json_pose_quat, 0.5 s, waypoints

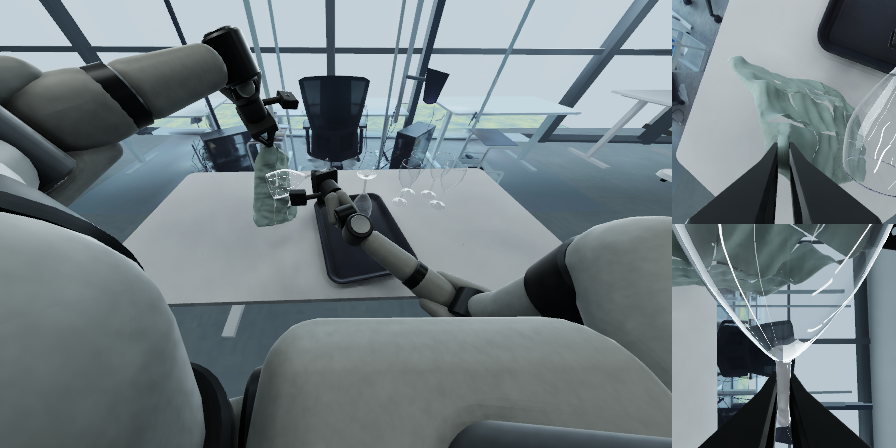R 584 121 234, 88 47 -1, 1 1 100, 8. L 606 247 322, 42 -2 -91, -78 -52 -35, 8. Base. Camera 65 59 547, 69 -1 -72, -1 -100 0
{"right": {"position": [0.584, 0.121, 0.234], "rotation": [0.365, 0.365, 0.609, 0.602], "gripper": 0.008}, "left": {"position": [0.606, 0.247, 0.322], "rotation": [0.095, -0.851, 0.478, -0.195], "gripper": 0.008}, "base": [0.000, 0.000, 0.000]}

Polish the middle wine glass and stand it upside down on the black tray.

{"right": {"position": [0.585, 0.121, 0.239], "rotation": [0.367, 0.364, 0.606, 0.605], "gripper": 0.000}, "left": {"position": [0.606, 0.246, 0.322], "rotation": [0.096, -0.851, 0.478, -0.195], "gripper": 0.000}}
